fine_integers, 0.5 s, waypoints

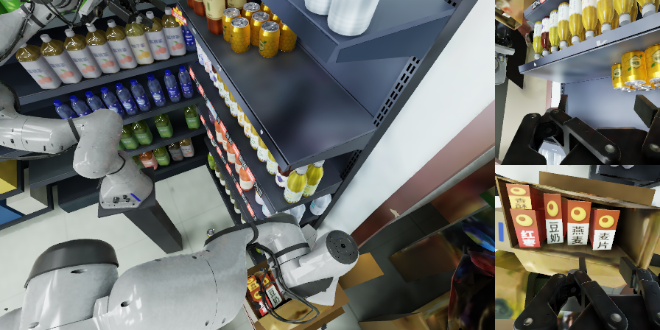R 551 -264 -314, -5 -2 -100, 94 34 -5, 50. L 288 423 158, 77 -37 -52, 43 90 -1, 88. Camera 353 -344 545, 13 52 -85, 97 -24 0
55102,-26447,-31357,-17865,-25514,664,5024,28760,42276,15832,4663,20768,-2739,8822

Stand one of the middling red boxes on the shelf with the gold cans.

56132,-26525,-38401,-18131,-25394,650,4989,28684,42380,15854,4637,20784,-2706,8822
